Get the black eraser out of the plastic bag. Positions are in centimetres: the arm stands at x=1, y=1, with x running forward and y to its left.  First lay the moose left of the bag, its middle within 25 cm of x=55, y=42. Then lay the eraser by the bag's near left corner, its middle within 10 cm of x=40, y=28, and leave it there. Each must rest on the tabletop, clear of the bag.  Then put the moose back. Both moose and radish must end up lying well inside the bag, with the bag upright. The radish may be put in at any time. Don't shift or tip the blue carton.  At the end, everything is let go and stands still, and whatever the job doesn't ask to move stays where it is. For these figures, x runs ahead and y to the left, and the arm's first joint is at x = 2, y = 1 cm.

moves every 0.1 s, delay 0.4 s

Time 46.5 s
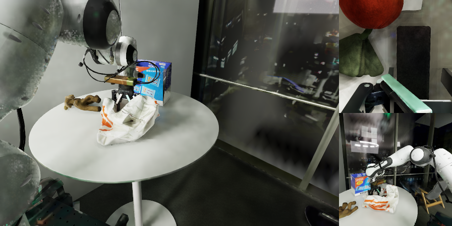C526 R448608459494598481403498523070e445501360

R506508504503499497500
R506507505503499497500
R506507504503499497500
R506506504502499497500
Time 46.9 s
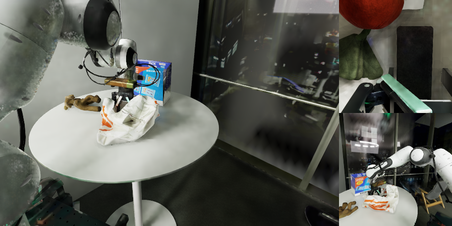C526 R447610459494598481403498523070e445501360

R504506502
R502504502
R501502501
hold
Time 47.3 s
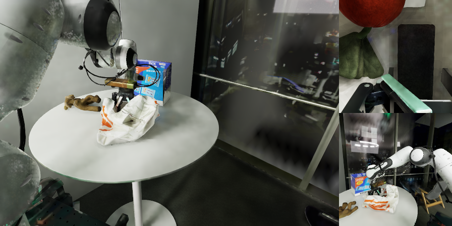C526 R448611459494598482403499523070e445502360

hold
hold
hold
R500499500500500500460
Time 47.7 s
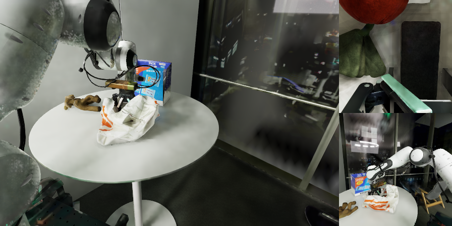C526 R449612460496598483402500522070e445502361

R499499500500500500460
R499499500500500500460
R499499500500500500460
R500499500500500500460
R500499500500500500460
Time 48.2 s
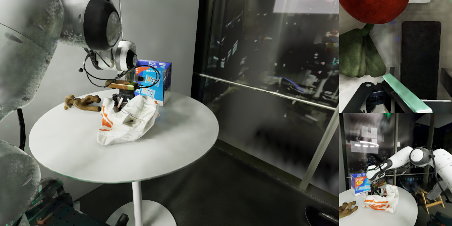C526 R449612460496598483402500522063e445502361

R500499500500500500460
R500499500500500500460
hold
hold
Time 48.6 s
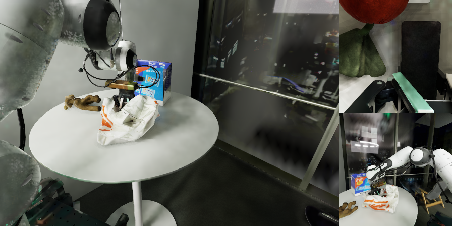C526 R449612460496598483402500522047e445502360

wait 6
R500487501
R501475501
R501454501
R501437499
R499425496
R497420494
R486438483498500503490
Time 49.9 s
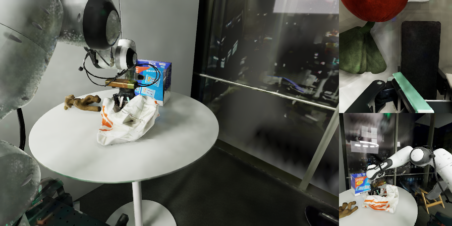C526 R449609461497599484402500522047e445501360

R475457474498500504490
R468474466498500504490
R465490458497500503490
R463497453497501503490
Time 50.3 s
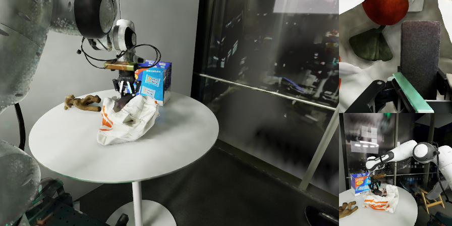C526 R451589461499599485402503522047e443495355

R462501451498501502490
R472502462
R472502462
R471501461
